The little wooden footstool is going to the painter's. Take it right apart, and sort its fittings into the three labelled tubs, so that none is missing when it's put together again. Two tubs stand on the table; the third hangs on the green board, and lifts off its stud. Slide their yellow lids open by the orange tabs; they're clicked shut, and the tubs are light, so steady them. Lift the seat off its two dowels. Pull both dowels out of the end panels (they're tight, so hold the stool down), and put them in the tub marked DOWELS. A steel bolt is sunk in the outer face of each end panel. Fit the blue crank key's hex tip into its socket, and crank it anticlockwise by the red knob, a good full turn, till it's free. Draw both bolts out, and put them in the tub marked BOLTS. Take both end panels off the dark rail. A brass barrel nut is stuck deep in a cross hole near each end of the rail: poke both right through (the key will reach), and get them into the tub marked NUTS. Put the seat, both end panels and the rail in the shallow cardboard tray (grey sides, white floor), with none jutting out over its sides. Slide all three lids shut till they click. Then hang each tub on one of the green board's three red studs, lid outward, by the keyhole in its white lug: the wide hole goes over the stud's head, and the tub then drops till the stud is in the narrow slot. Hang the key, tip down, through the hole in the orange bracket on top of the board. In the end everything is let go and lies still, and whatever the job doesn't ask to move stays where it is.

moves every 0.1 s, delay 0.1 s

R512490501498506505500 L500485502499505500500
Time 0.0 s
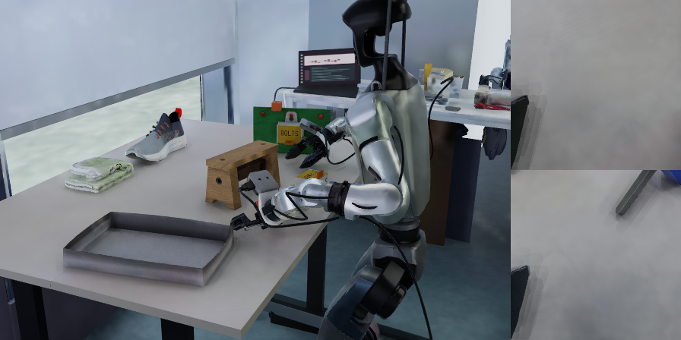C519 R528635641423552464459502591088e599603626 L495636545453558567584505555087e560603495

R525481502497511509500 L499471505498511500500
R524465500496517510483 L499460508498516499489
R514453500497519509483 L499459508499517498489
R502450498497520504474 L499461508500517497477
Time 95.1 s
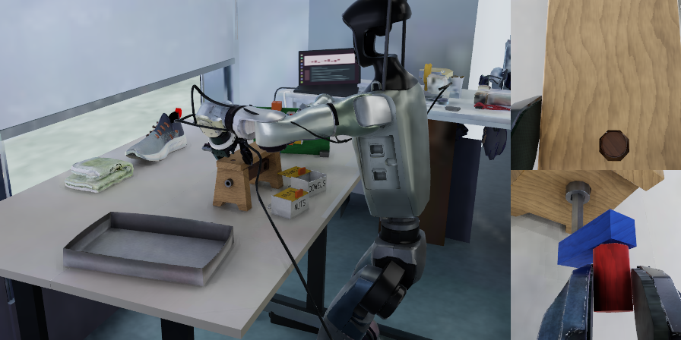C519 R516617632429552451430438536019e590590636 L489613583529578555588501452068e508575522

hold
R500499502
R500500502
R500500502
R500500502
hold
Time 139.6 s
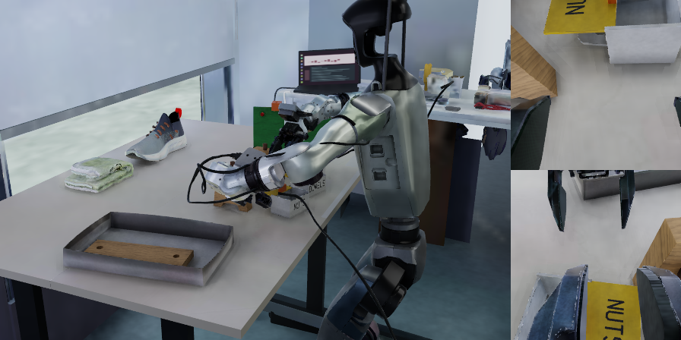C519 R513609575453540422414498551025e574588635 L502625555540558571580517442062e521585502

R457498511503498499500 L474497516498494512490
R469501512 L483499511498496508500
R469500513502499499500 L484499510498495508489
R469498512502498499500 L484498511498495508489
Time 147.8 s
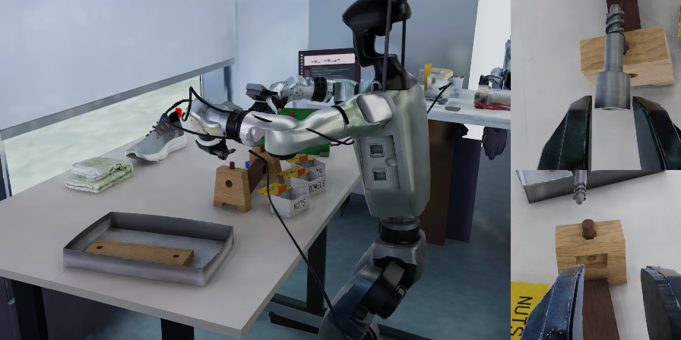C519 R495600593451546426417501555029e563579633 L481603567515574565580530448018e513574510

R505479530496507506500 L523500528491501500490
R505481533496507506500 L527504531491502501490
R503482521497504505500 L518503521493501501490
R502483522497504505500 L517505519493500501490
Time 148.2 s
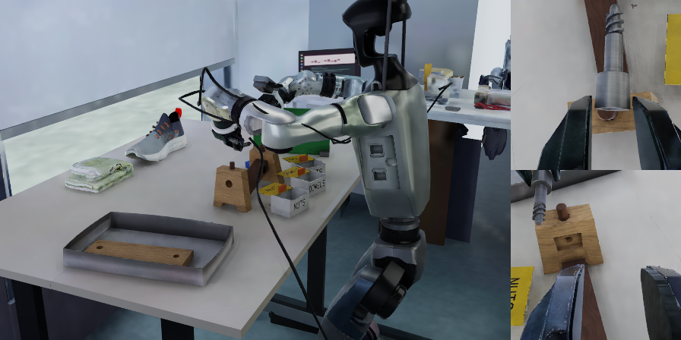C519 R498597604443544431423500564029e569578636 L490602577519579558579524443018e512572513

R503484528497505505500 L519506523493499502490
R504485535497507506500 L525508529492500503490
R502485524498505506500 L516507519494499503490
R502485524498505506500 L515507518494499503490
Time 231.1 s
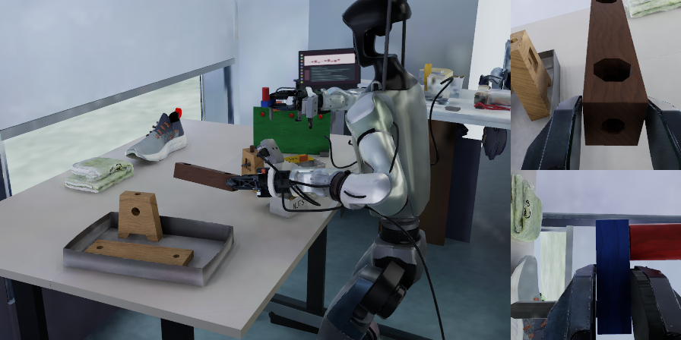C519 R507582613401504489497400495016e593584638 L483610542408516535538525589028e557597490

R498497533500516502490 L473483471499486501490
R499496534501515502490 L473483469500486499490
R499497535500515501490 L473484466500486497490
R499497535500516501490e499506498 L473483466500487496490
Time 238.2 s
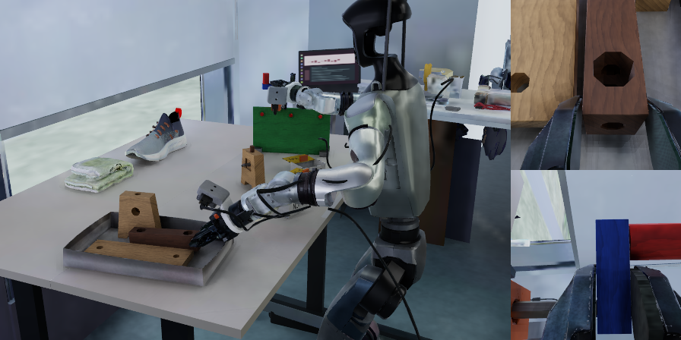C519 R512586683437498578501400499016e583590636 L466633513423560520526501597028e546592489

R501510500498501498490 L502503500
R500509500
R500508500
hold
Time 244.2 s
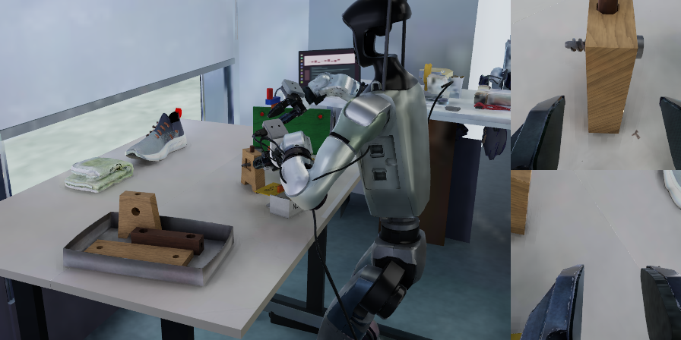C519 R511602634420559490456453577029e588591636 L503618596459549577588501547047e525605517

R489508470481488497500 L503499503
R489507470481488497500 L503498503e496496501
R489506470481488497500 L503498503
R493503479488492498500 L502499502
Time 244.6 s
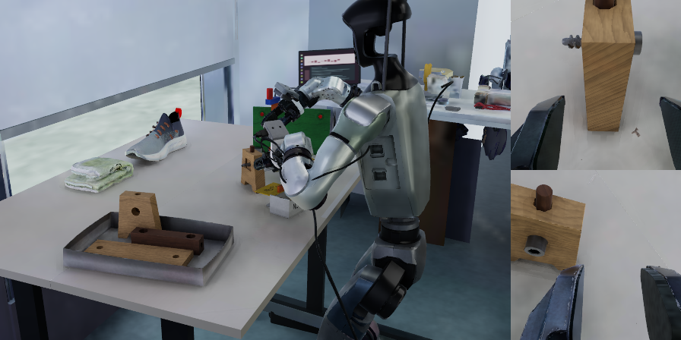C519 R507605624425557467445473579029e582594634 L503618596459549577589502546047e524605517

R494503481489493499500 L502500501
R494502481489492499500
R494501480488492500500
R496500486492494500500
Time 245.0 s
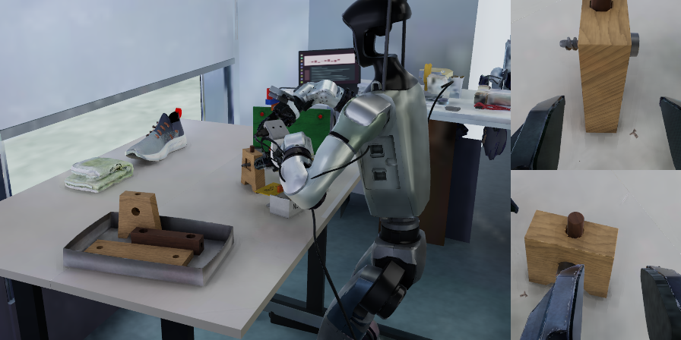C519 R505607618430554453438486577029e579595633 L504618597459549577589502546047e524604516

R496499487493494500500
R496499487494495500500
R496498486493495500500
R497498486493495500500
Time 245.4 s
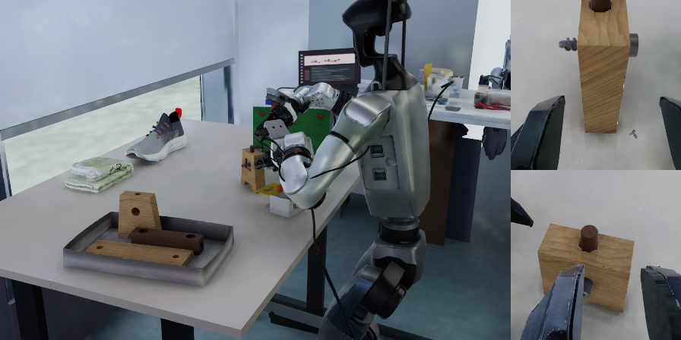C519 R504608615433551446435494575029e577596632 L504618597460549577589502545047e524604516

R496498487493494501500
R496499487493494501500
R497498490496496501500
R498497492498497501500
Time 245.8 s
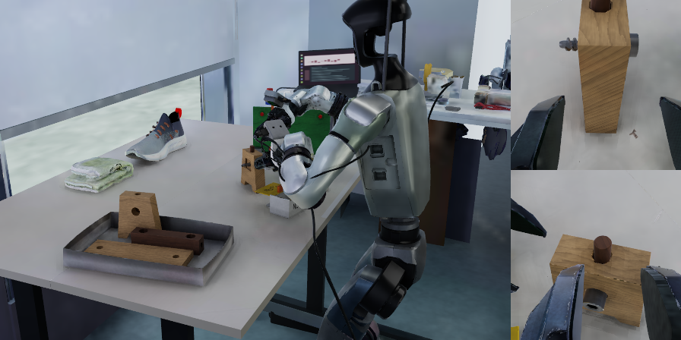C519 R503608612436547440432500573029e575597631 L504618597459549577589502545047e524604516

R499496493499498502500
R499496494
R499496494
R499496494
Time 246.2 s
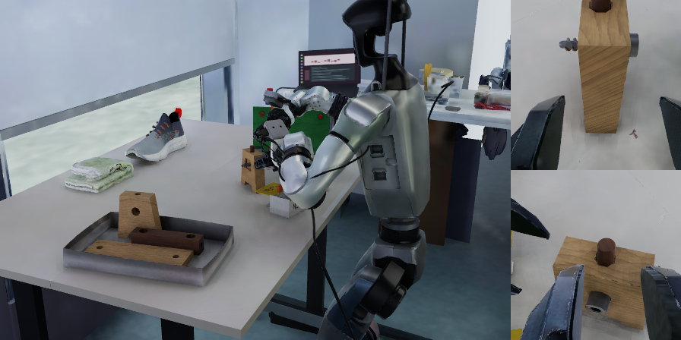C519 R503608611436547439431500572029e575597631 L504618597459549577589502545047e524604516

R499497496
R499498497
R499499498
hold
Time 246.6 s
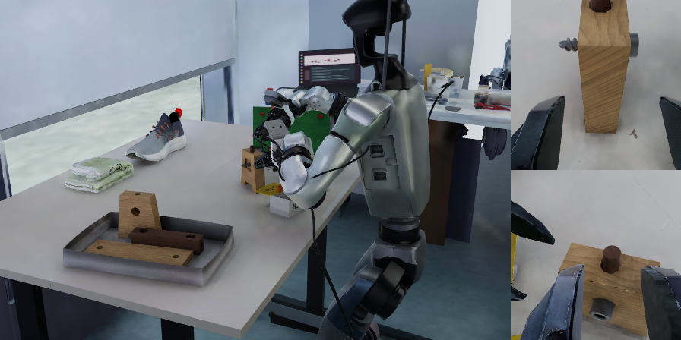C519 R503608610436545438430500571029e575597630 L504618597459549577589502545047e524604517

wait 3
R493508493 L496505506
R486516486 L492509511
R487516490 L488513514
R492513497 L487514514
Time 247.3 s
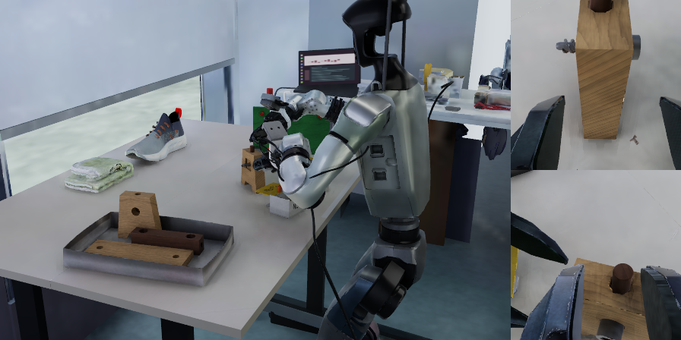C519 R500610606437543436429501570029e573598629 L503620599460549577589501545047e523604518

R495508500 L489511512
R496507499 L492508510
R497505500 L495504506
R499504501 L497501503
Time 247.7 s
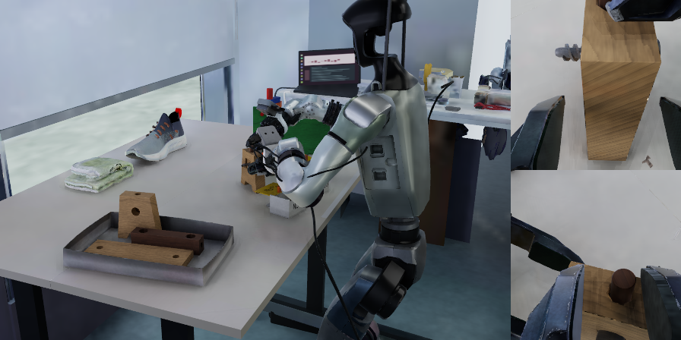C519 R499612605437544436429501571029e571599627 L499624603460549577589501546047e523605521

R500502502501500499471 L499499502500501501460
R500502502501500499471 L500498502500501500460
R500502502501500499485 L499499501500500500467
R501502501501500499489 L499499501500500500473
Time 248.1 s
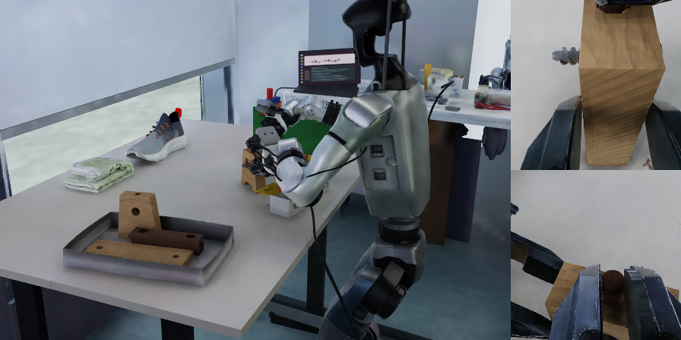C519 R498613605436544437430501571012e571599627 L499624603461550577589501545028e523605522

R501502501501500499489 L499499501500500500473
R501502501501500499489 L500499500500500500473
R500501500 L500502499
R500500500 L501505498
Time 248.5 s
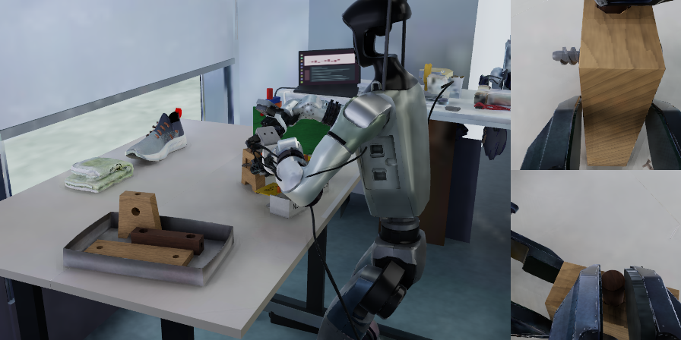C519 R498613605436545437430500571012e571599627 L499624604461550577590501545028e523605522

R500499500 L501505498
R500498500 L500505498
R499495500 L500505497
R498491499 L500505497
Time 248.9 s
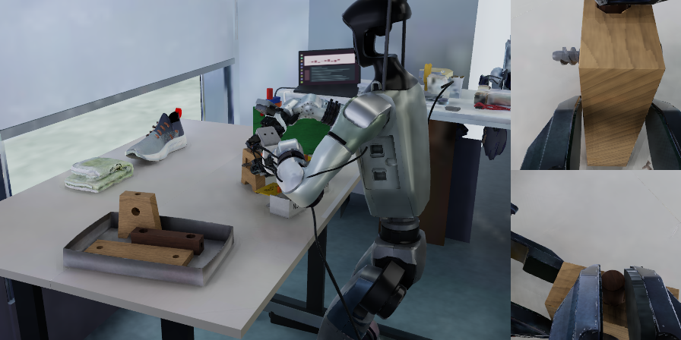C519 R498612605437546437430501571012e571599627 L499624604460549578589501545028e523605522

R499488499 L500505497
R499485500 L500505497
R499482500500499503490 L500505497
R498480500499499504490 L499505497
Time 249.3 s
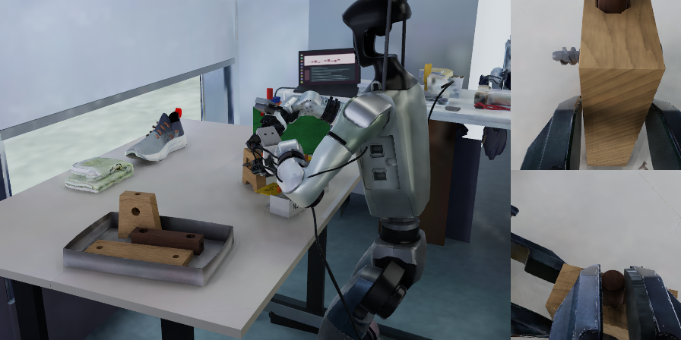C519 R498611606438548438430501571012e570598628 L500624604461548579590500544028e523605522

R499485500 L499504497
R499487500 L499502498
R499485500 L499499500
R499488500
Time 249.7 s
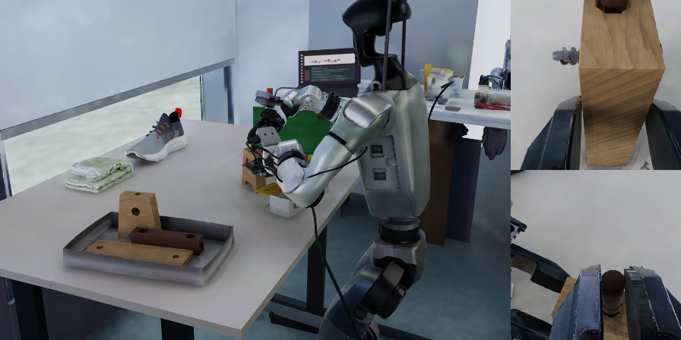C519 R498607605437547438429500571011e569596629 L499624604461548578590501544028e523605522

R499492500
R500495500
R499495500 L500498501
R499495500
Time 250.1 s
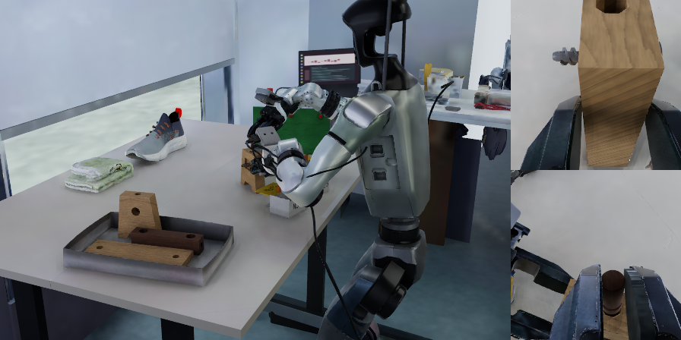C519 R498605605437547438429500571011e569595629 L499624604460549577589502545028e523605522

R499496500
R499497501
R499498501
hold
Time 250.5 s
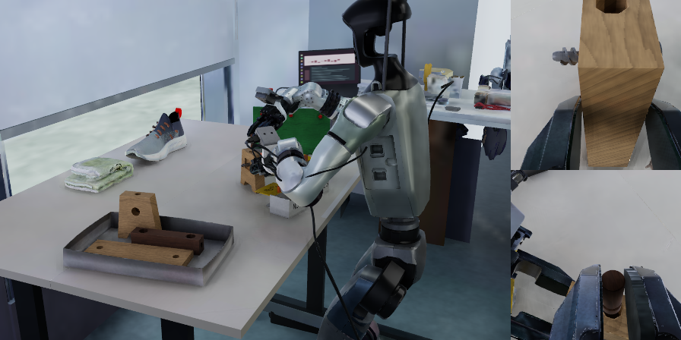C519 R498605605437546437429500571011e569595629 L499624603460550577589502545028e523605522

hold
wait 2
R515502502500497499490
R530503505500494498490
R540504505499492498490
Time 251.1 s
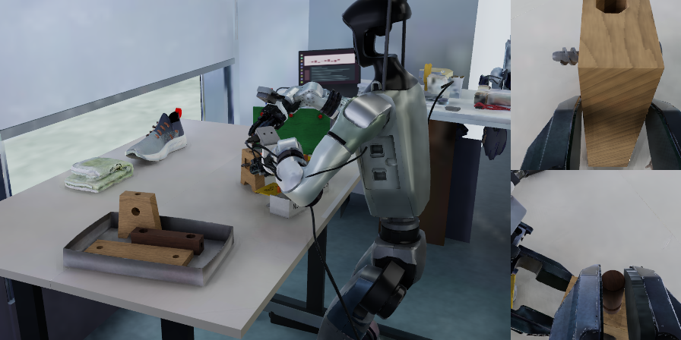C519 R501605607438546437429500570011e571595630 L499624603460550577589502545028e523605522

R526501500499494500490
R526502499499494500490
R532505500500494499490
R540509502500494497490
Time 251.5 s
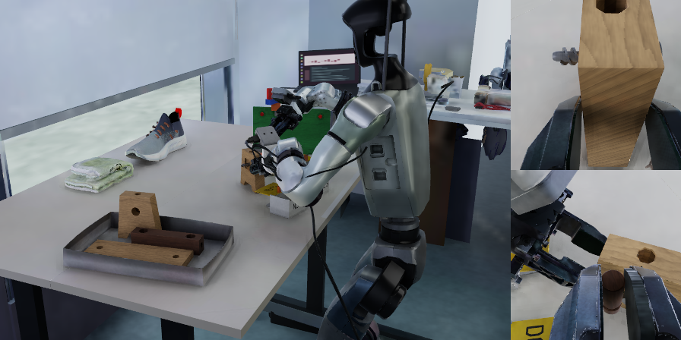C519 R510606608443547433424502565011e578596632 L499624603460550577589502545028e523605522

R526504500500495499490
R526504498501496499490
R532508498501496498490
R540512498502495496490
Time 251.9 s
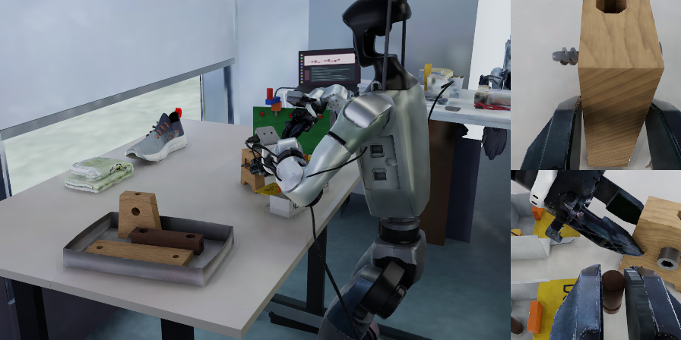C519 R523609609448549430421504561011e589596633 L499624603460550577589502545028e523605522

R526506498501496499490
R523506494502497499490
R523509490503497498490
R525512489503497497490
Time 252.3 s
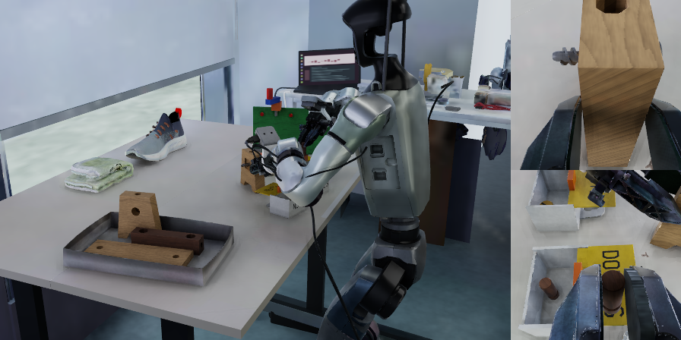C519 R533612608453552429418505557011e598596632 L499624603460550577589502545028e523605522

R516507493502498498490
R510507492
R506508490502499499490
R507509488
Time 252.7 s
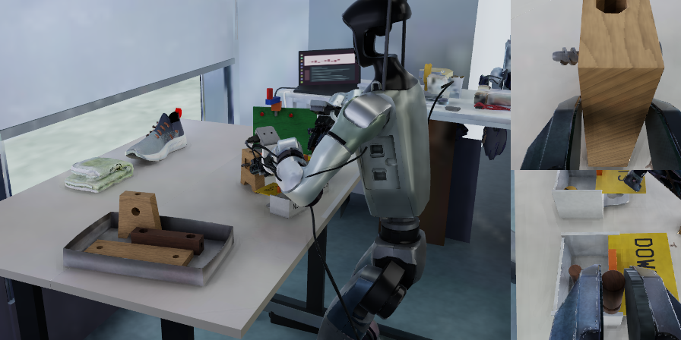C519 R538614605456554429417504555011e603596631 L499624603460550577589502545028e523605522

R506510489
R506510491
R505509492501500498490
R505509493
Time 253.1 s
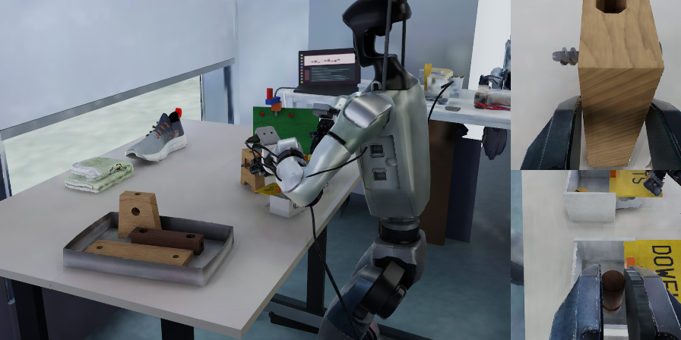C519 R540615601456555428416503554011e604596630 L499624603460550577589502545028e523605522

R506509492500499497490
R505509493
R504507496
R504506498
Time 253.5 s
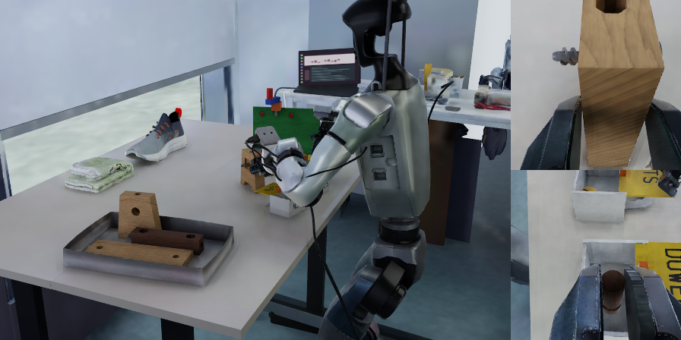C519 R540616598458555428415504553011e604597629 L499624603460550577589502545028e523605522

R503505499
R503505500
R503505500
R502504500
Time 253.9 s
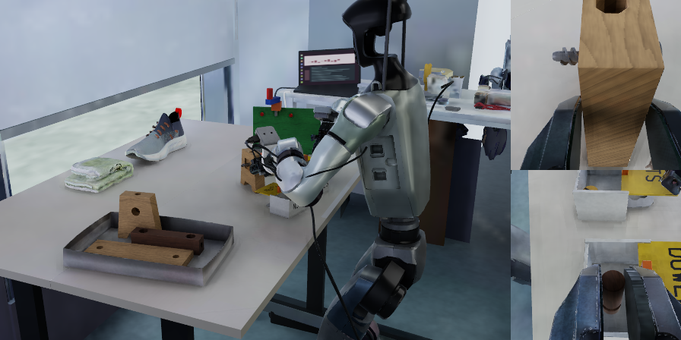C519 R541617598458555428415504553011e604597629 L499624603460550577589502545028e523605522

R501503500
R501502500
hold
hold
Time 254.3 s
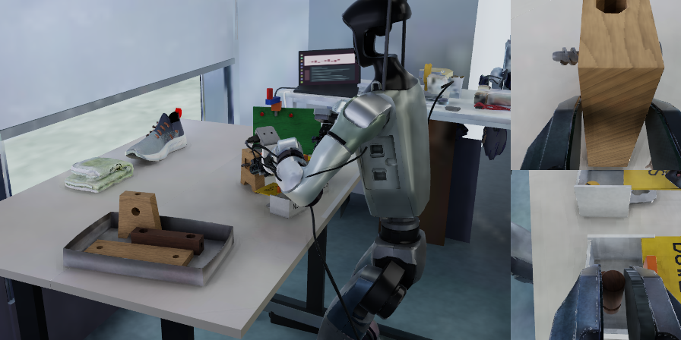C519 R541618598459556428415506553011e605597629 L499624603460550577589502545028e523605522

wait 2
R499507497
R498514494501500501490
R498519492
R498520492
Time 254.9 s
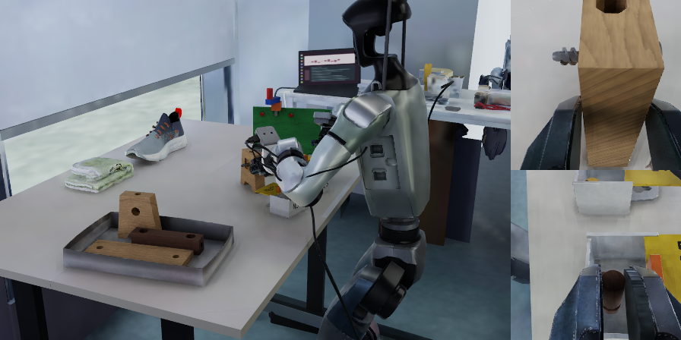C519 R541621597458556428416505553011e605598628 L499624603460550577589502545028e523605522

R499517495
R500515498
R500509499
R500504499
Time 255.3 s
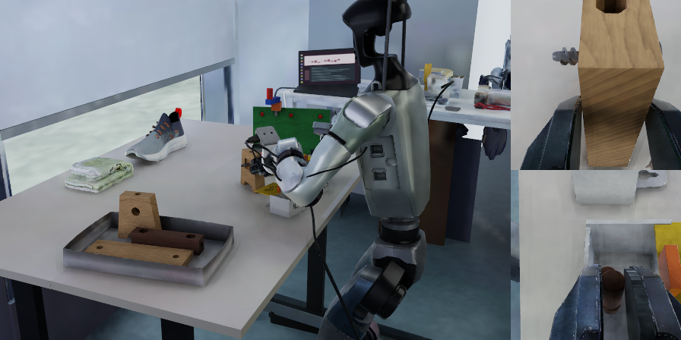C519 R540627596458556429416505553011e605600626 L499624603460550577589502545028e523605522

R500500499500500500514
R500499499500500500509
R500499499500500500506
hold
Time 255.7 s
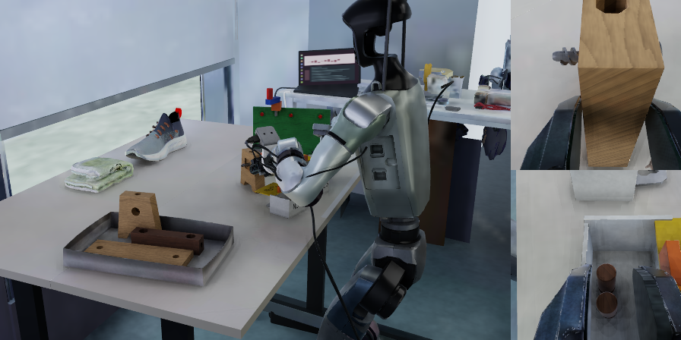C519 R540627596458556429416505554021e605601626 L499624603460550577589502545028e523605522

hold
hold
R500495500
R500490500
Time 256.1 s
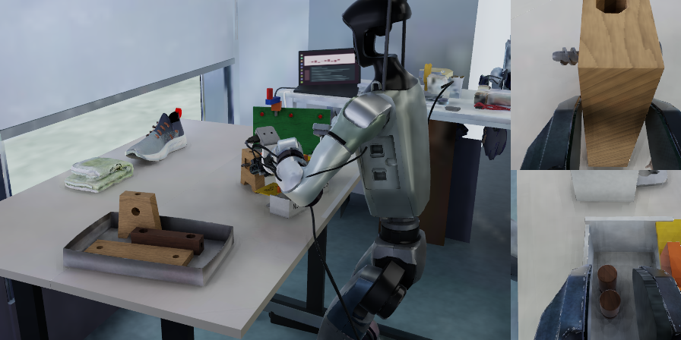C519 R540627595458557429416504554020e605600626 L499624603460550577589502545028e523605522

R500479501
R500470500
R499470500495505496500
R498474501492511491500
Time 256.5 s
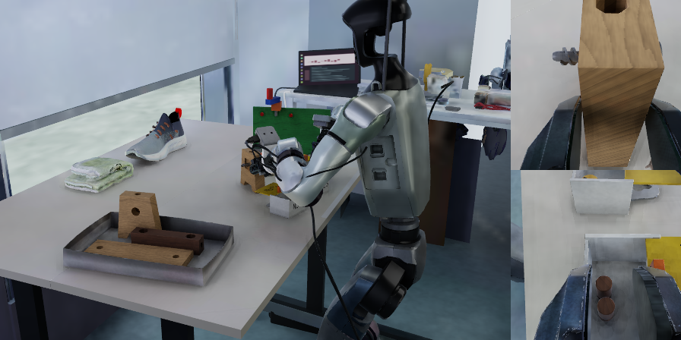C519 R540621596458557430416503554020e604599628 L499624603460550577589502545028e523605522

R489485507490514487504
R481493512489515486500
R473503518489515486508
R470509520489514486506
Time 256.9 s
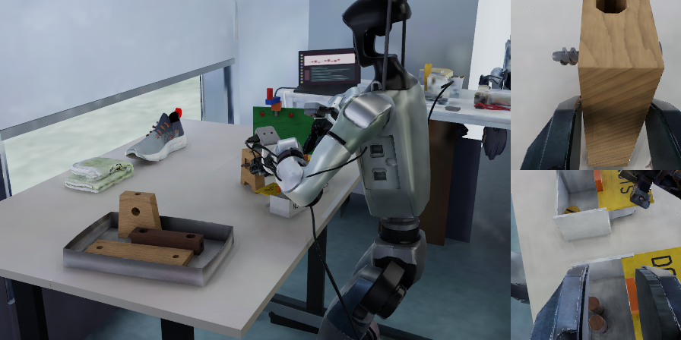C519 R536614598453556431425516564023e598598630 L499624603460550577589502545028e523605522

R474509517492511489500
R473509518493510490500
R472508519493509491500
R471508519494509491500
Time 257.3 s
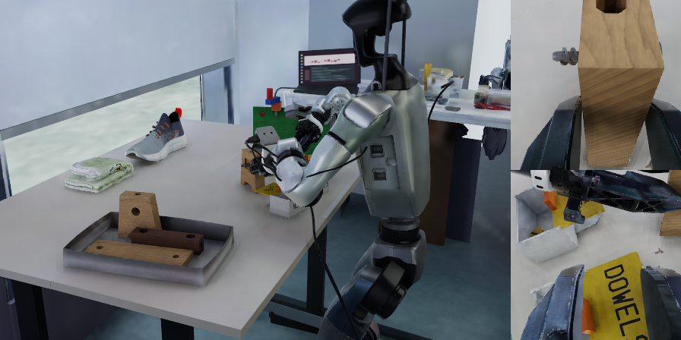C519 R524616604451554432439534571029e587599631 L499624603460550577589502545028e523605522

R480508515496507493500
R484506512496506494500
R485503511496506495500
R485501510497505496500
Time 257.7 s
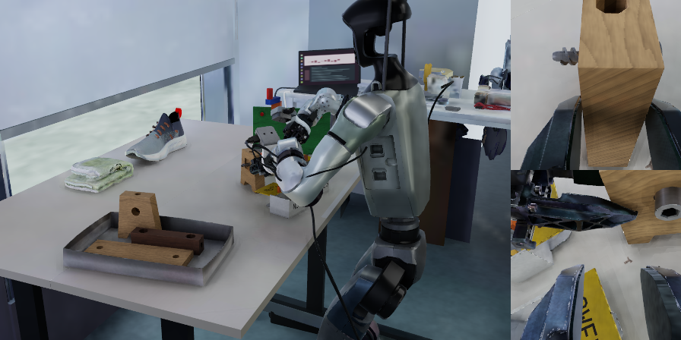C519 R518618608450555433447543574029e581598631 L499624603460550577589502545028e523605522

R488501508498504497500
R490501507498503498500
R490499506498503498500
R490498506499503499500
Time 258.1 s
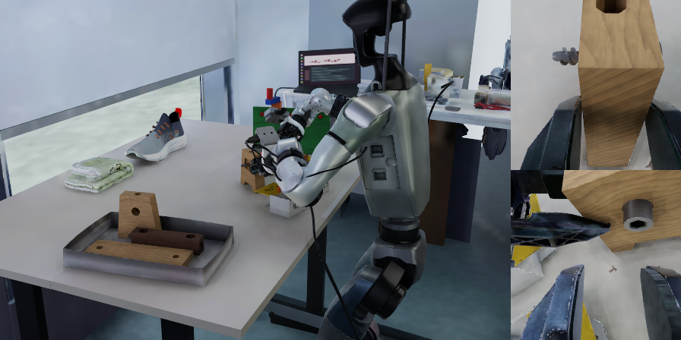C519 R514619611449555433453548575029e577597631 L499624603460550577589502545028e523605522

R491498505499502499500
R491499505498502499500
R493498503
R495497502
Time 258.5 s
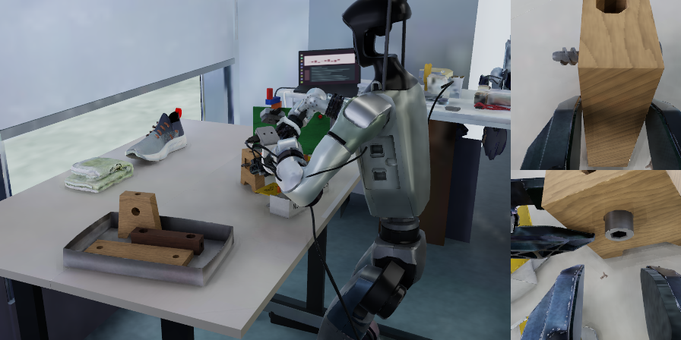C519 R511620612449555434457551575029e574596631 L499624603460550577589502545028e523605522

R497496501
R497496500
R497495500
R497495500
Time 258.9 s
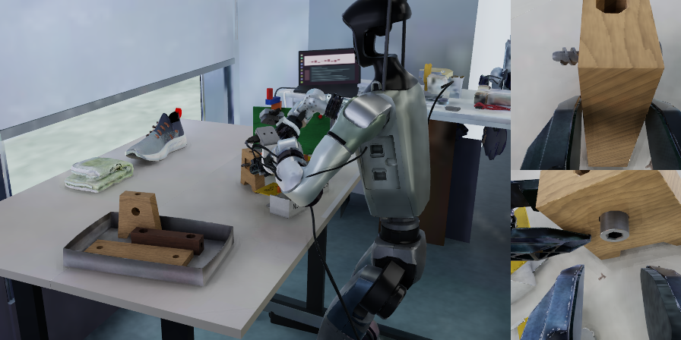C519 R511620613449555434458551575029e573596631 L499624603460550577589502545028e523605522

R498496500
R499498500
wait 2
R494502497500501500500
R490505493
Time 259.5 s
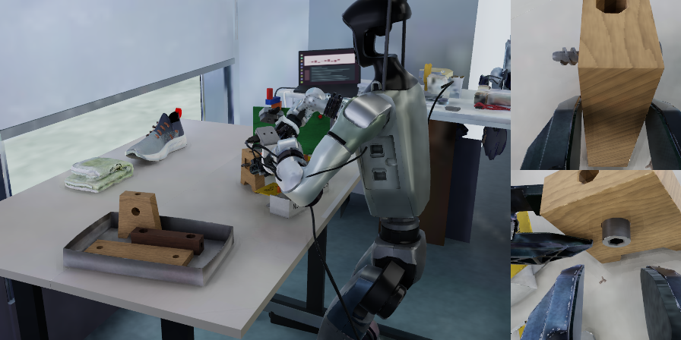C519 R510619612448554434457551575029e573595631 L499624603460550577589502545028e523605522

R488508492
R488510492
R490510492
R491509493
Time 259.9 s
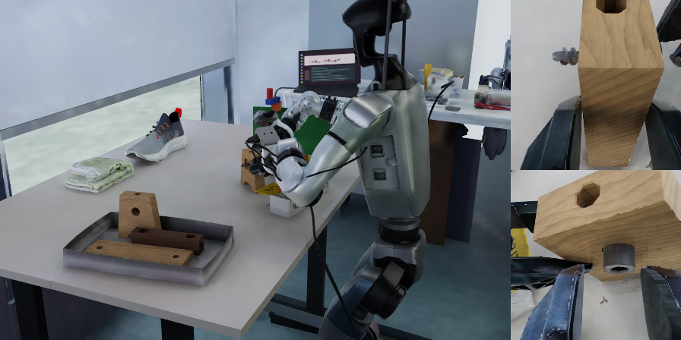C519 R506621609448554434457551575029e570596628 L499624603460550577589502545028e523605522

R495506497
R498503499
R500502500501500500471
R500501499501500500471
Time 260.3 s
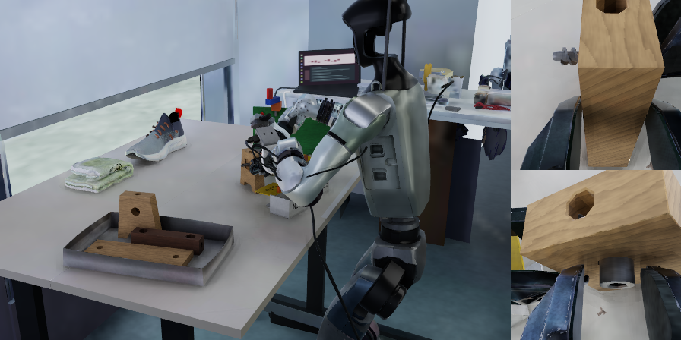C519 R504623608447554434458551575023e568597627 L499624603460550577589502545028e523605522

R501501498500500500483
R501501499501500499483
R501501499500500499483
R504501501
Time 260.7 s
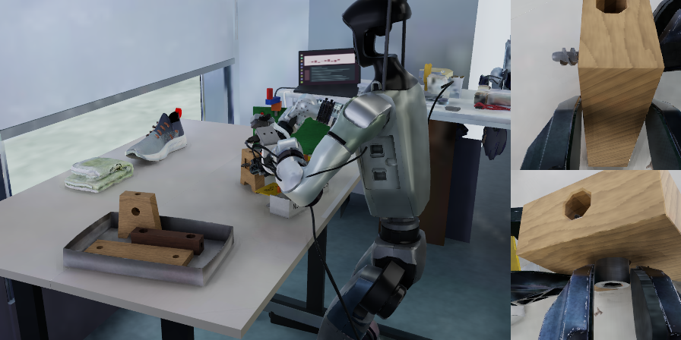C519 R504623608447555435458550576018e568597627 L499624603460550577589502545028e523605522

R506501502
R508501503
R509501504
R513501506
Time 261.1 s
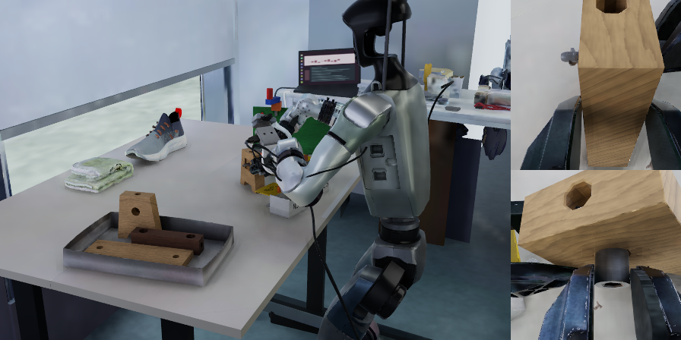C519 R505623609447555435458549576018e569597627 L499624603460550577589502545028e523605522

R518501508
R513501506
R512500505
R511500505
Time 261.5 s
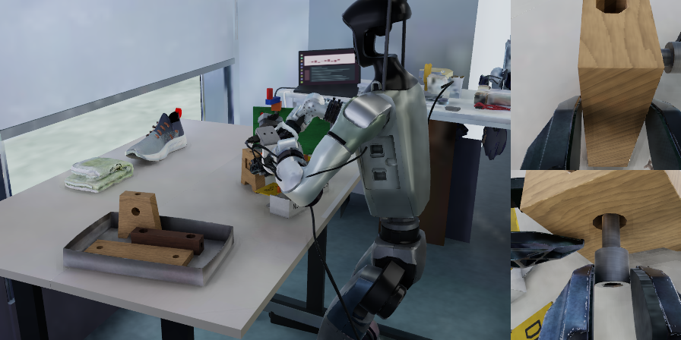C519 R509623611447556436458549576018e573598629 L499624604461550577590501545028e523605522

R512499506
R507497503
R505497503
R506497503
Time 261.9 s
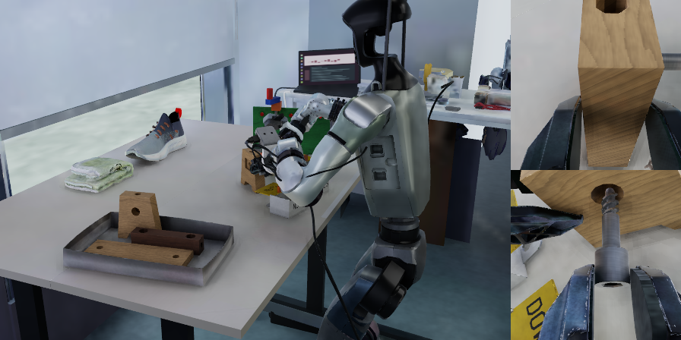C519 R513624613448556435459550576018e576598630 L499624604460550577589502545028e523605522

R507498504
R507498504
R507497504
R505497503
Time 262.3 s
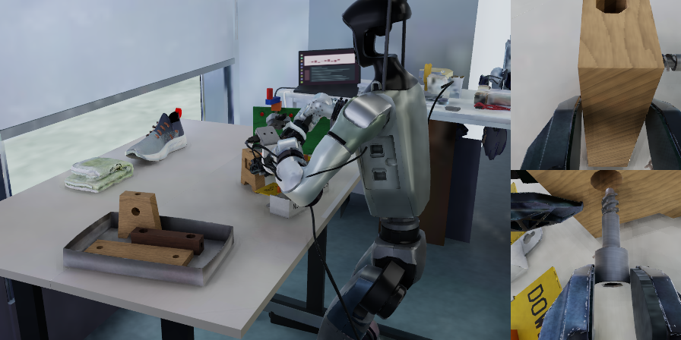C519 R515624614448556435459550576018e578598631 L499624604460550577589502545028e523605522

R502497501
R500497500
R500498500
R500498500
R500498501
hold
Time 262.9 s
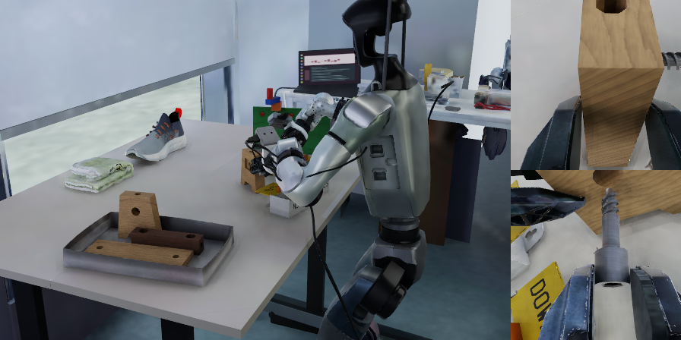C519 R516624614448556435459550576018e579598631 L499624604460550577589502545028e523605522

hold
hold
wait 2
R511496505506499497490 L500493500
R521491511513497495490 L500487500
